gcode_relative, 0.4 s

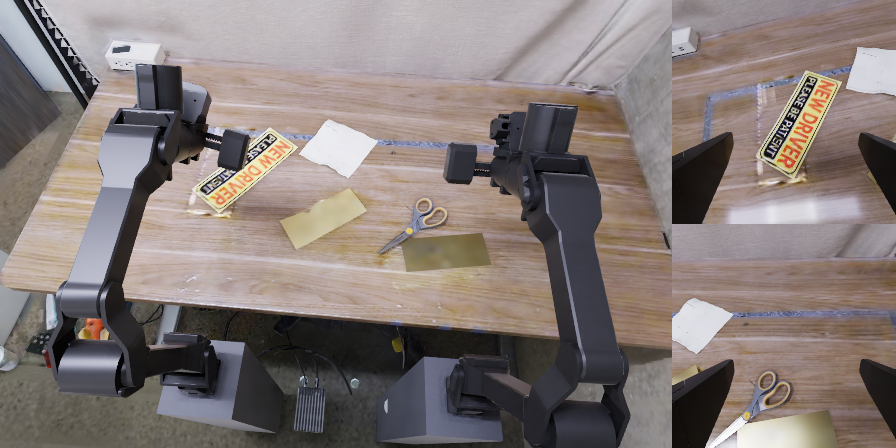R 354 -245 278, 76 3 -65, 2 -100 -2, 86. L 367 258 270, 70 2 -71, -14 -98 -16, 86. Camera -103 3 838, 48 1 -88, 7 -100 2

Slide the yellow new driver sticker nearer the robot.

T1 G91 G1 X0.1 Y0.0 Z-0.3
T2 G91 G1 X50.4 Y1.9 Z-47.7 A18.7 B18.7 C-26.1 S86.0
